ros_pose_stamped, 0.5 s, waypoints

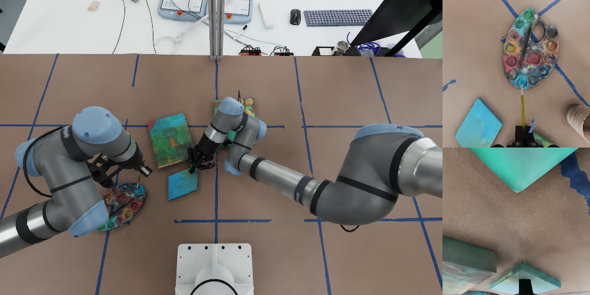R 388 90 26, -57 49 -66, -65 -76 -1, 0. L 367 249 142, -5 4 -100, 63 78 0, 5. Camera 194 -4 829, 34 -2 -94, -1 -100 2
right_pose: {position: {x: 0.3883, y: 0.0904, z: 0.0260}, orientation: {x: -0.856, y: 0.315, z: 0.384, w: 0.146}}
right_gripper: {position: 0.0000}
left_pose: {position: {x: 0.3672, y: 0.2494, z: 0.1424}, orientation: {x: -0.334, y: -0.942, z: -0.011, w: 0.028}}
left_gripper: {position: 0.0048}

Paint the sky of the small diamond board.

right_pose: {position: {x: 0.3864, y: 0.0885, z: 0.0213}, orientation: {x: -0.856, y: 0.319, z: 0.382, w: 0.142}}
right_gripper: {position: 0.0012}
left_pose: {position: {x: 0.3633, y: 0.2523, z: 0.1435}, orientation: {x: -0.351, y: -0.936, z: -0.012, w: 0.026}}
left_gripper: {position: 0.0000}
